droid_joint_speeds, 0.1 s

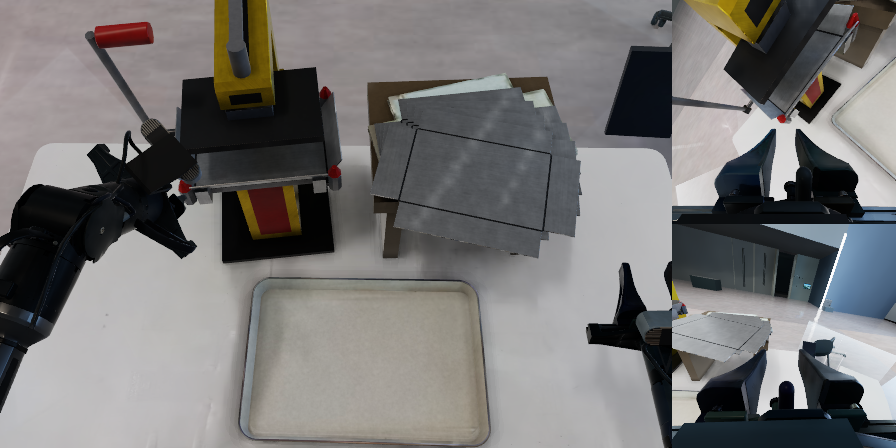R joints -3 38 -21 -7 -5 -2, 269 -321 281, 99 -4 -15, -2 -99 14, 39. L joints -13 78 -75 4 52 36, 366 238 285, 63 -8 -78, -61 -67 -42, 24. Camera -3 2 878, 49 4 -87, 3 -100 -3

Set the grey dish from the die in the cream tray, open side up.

[0.23, 0.34, 0.08, -0.19, -0.67, -1.22, 0.70, -0.43, 0.41, -0.25, 0.07, -0.08, 0.86, 0.76]
